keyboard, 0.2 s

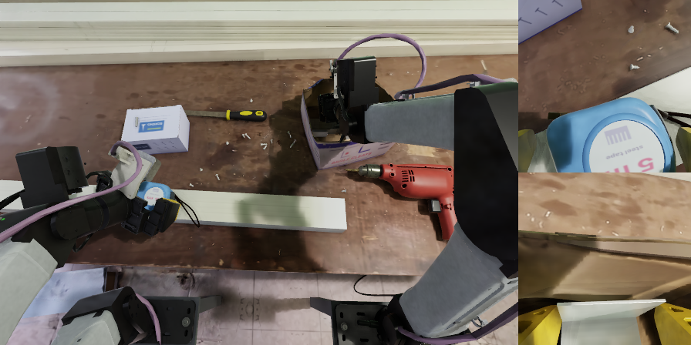R 192 509 418, 15 66 73, 97 -22 0, 62. L -230 486 169, 25 83 50, 90 0 -44, 94. Camera 552, -2 91 41, 100 3 0

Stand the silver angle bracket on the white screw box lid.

R> r1 w1 x4
